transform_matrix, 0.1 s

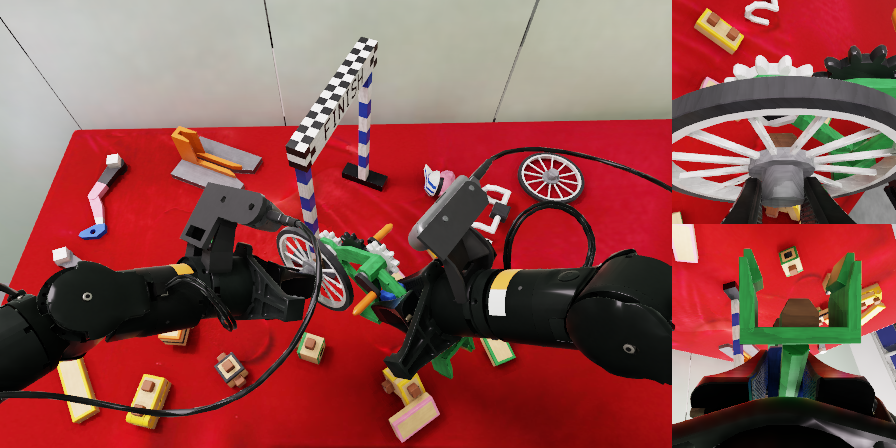R 199 -47 235, 32 60 -73, -77 62 17, 24. L 227 50 228, 31 -71 -63, -53 -68 51, 16. Camera 13 -3 693, 52 3 -85, -1 -100 -4
right matrix: -0.552 -0.769 0.323 0.199 -0.509 0.617 0.600 -0.047 -0.661 0.166 -0.732 0.235; gripper: 0.024
left matrix: 0.792 -0.528 0.308 0.227 -0.179 -0.682 -0.709 0.050 0.584 0.506 -0.634 0.228; gripper: 0.016

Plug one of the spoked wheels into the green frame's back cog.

right matrix: -0.556 -0.767 0.320 0.199 -0.509 0.618 0.599 -0.047 -0.657 0.170 -0.734 0.237; gripper: 0.000
left matrix: 0.787 -0.527 0.322 0.227 -0.173 -0.688 -0.705 0.052 0.593 0.499 -0.632 0.228; gripper: 0.000
